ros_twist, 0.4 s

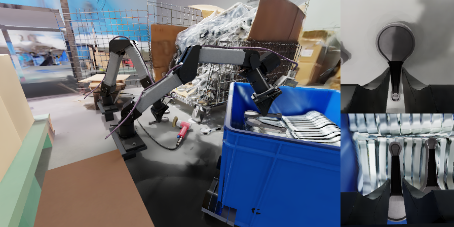R 532 -478 190, 36 -50 -79, -79 -61 3, 20. L 263 12 20, 41 1 -91, 0 -100 -1, 20. Camera -128 -780 438, 47 79 -39, 86 -51 0

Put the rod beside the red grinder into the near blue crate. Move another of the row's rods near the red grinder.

right_twist: {linear: {x: -0.001, y: 0.000, z: -0.001}, angular: {x: 0.00, y: 0.00, z: 0.00}}
right_gripper: {position: 0.000}
left_twist: {linear: {x: 0.000, y: 0.000, z: 0.000}, angular: {x: 0.01, y: -0.01, z: 0.00}}
left_gripper: {position: 0.000}
